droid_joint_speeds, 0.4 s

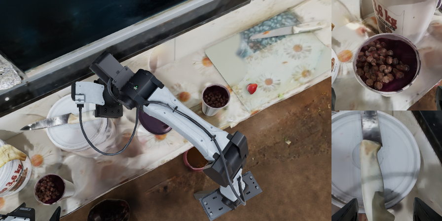R joints 25 111 114 -58 -22 -38, 416 32 247, 33 56 -76, 92 -38 11, 54. L joints 51 69 50 -63 55 80, 234 301 171, 70 -44 -56, -55 -84 -2, 98. Camera 100 -27 957, 28 -15 -95, -46 -89 0

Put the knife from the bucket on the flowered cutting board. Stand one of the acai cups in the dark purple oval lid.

[0.04, 0.15, 0.25, -0.13, 0.00, -0.05, 0.45, 0.00, 0.00, 0.00, 0.00, 0.00, 0.00, 0.00]
